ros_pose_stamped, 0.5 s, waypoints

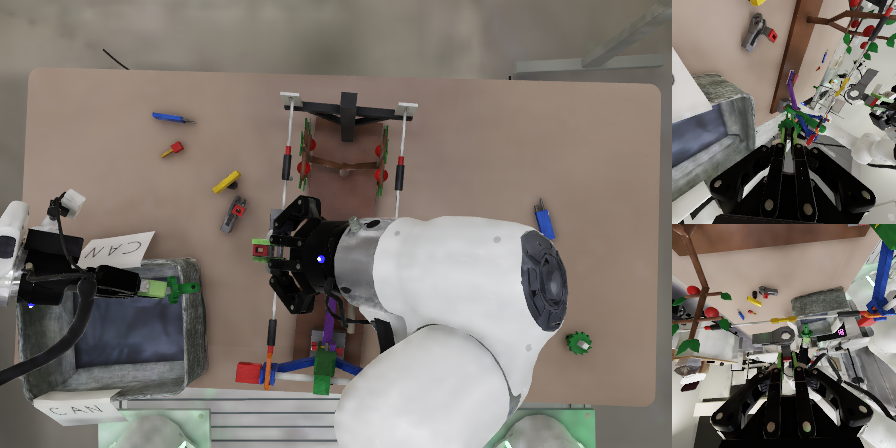R 436 93 289, 4 70 -71, -100 8 2, 17. L 377 268 196, -20 -83 -51, 22 -55 81, 10. Camera 455 -8 852, 2 2 -100, -1 -100 -2
right_pose: {position: {x: 0.4358, y: 0.0928, z: 0.2893}, orientation: {x: -0.624, y: 0.682, z: 0.266, w: 0.274}}
right_gripper: {position: 0.0167}
left_pose: {position: {x: 0.3769, y: 0.2681, z: 0.1958}, orientation: {x: 0.869, y: 0.049, z: -0.139, w: 0.472}}
left_gripper: {position: 0.0097}

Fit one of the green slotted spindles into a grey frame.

right_pose: {position: {x: 0.4357, y: 0.0929, z: 0.2895}, orientation: {x: -0.624, y: 0.681, z: 0.266, w: 0.274}}
right_gripper: {position: 0.0000}
left_pose: {position: {x: 0.4409, y: 0.1917, z: 0.2119}, orientation: {x: 0.714, y: -0.108, z: -0.129, w: 0.680}}
left_gripper: {position: 0.0000}
